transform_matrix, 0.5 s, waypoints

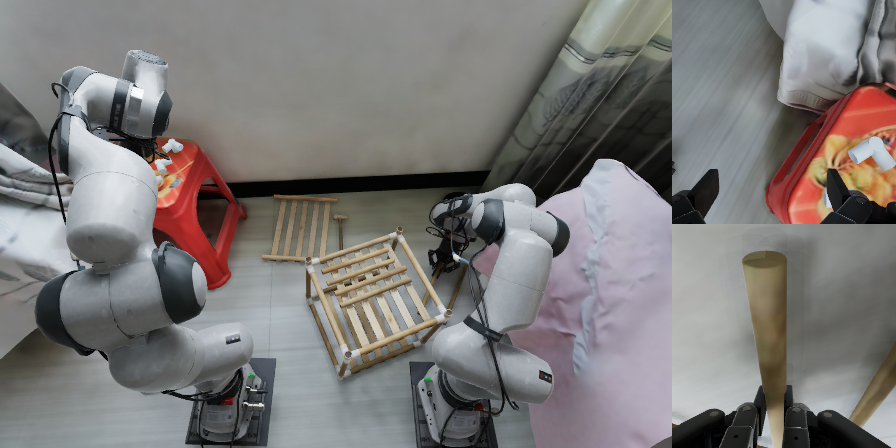R 445 -392 35, -52 27 -81, -46 -89 0, 18. L 411 563 616, -25 43 -87, 87 50 0, 89. Camera -170 26 1345, 54 0 -84, 2 -100 2
right matrix: 0.718 -0.464 -0.518 0.445 -0.378 -0.886 0.270 -0.392 -0.584 0.002 -0.811 0.035; gripper: 0.018
left matrix: -0.435 0.865 -0.249 0.411 0.751 0.501 0.431 0.563 0.498 0.000 -0.867 0.616; gripper: 0.089

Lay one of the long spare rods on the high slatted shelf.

right matrix: 0.888 0.052 -0.457 0.403 0.009 -0.995 -0.096 -0.338 -0.460 0.081 -0.884 0.219; gripper: 0.000
left matrix: -0.435 0.865 -0.251 0.411 0.750 0.502 0.431 0.563 0.499 -0.001 -0.867 0.616
